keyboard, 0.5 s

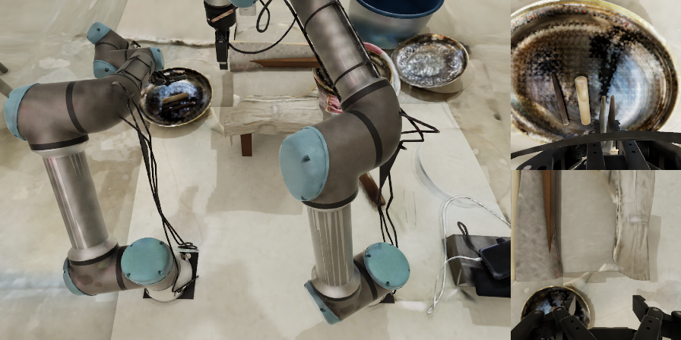R -92 583 708, -2 100 -1, 0 -1 -100, 82. L -374 884 937, 49 85 18, -35 0 94, 20. Camera 986, -1 87 50, 100 1 0

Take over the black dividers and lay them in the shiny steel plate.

L> d1 x20
